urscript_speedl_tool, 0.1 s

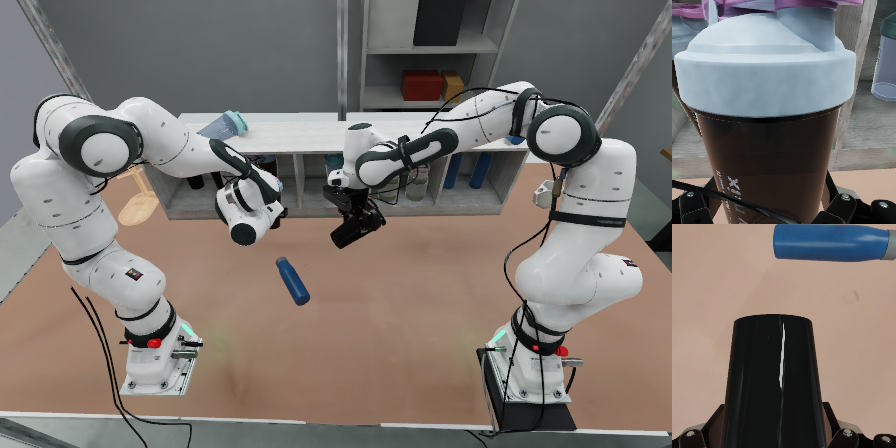R 52 775 754, -4 98 -18, -61 12 79, 77. L -252 808 908, 2 49 87, 100 3 -5, 77. Camera 967, -1 70 71, 100 1 0

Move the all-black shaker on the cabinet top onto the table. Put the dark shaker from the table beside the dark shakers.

speedl(in_tool([0.057, -0.001, 0.063, -0.02, -0.02, -0.19]), a=5) # right
rq_move(149) # right
speedl(in_tool([-0.001, -0.012, 0.028, -0.02, 0.15, 0.02]), a=5) # left
rq_move(147) # left
